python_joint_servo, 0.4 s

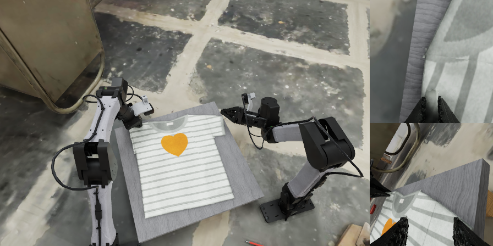R joints 0 95 36 40 -45 40, 402 -213 129, 67 70 -25, 28 -55 -78, 43. L joints -16 135 128 -74 18 60, 460 148 99, 5 -33 -94, -98 -21 2, 12. Camera -118 107 939, 53 -15 -83, -27 -96 0
right.servo_j([-0.007, 1.666, 0.620, 0.695, -0.791, 0.693])
right.gripper.move(0.043)
left.servo_j([-0.279, 2.356, 2.232, -1.292, 0.310, 1.048])
left.gripper.move(0.012)

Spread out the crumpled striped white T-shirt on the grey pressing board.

right.servo_j([-0.069, 1.554, 0.798, 0.369, -0.852, 0.627])
left.gripper.move(0.000)
